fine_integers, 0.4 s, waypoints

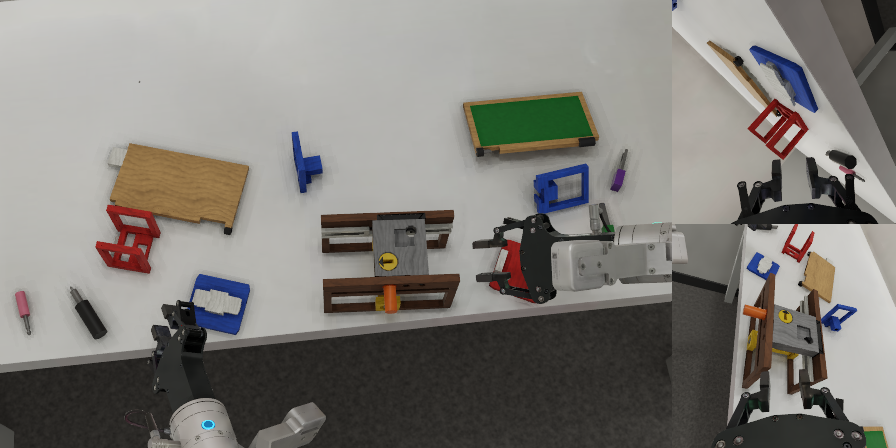R 521 -114 127, 24 83 -50, 90 0 43, 28. L 509 237 64, 86 25 -43, -50 51 -70, 24. Camera 193 89 1060, 38 -5 -92, -12 -99 0
52144,-11399,12732,-15065,-19223,-13017,2751,50943,23665,6417,-11344,16976,-3846,2351

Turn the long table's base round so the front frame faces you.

52134,-11415,12720,-15063,-19229,-13025,2758,50448,20304,6237,-14276,14014,-7885,2246
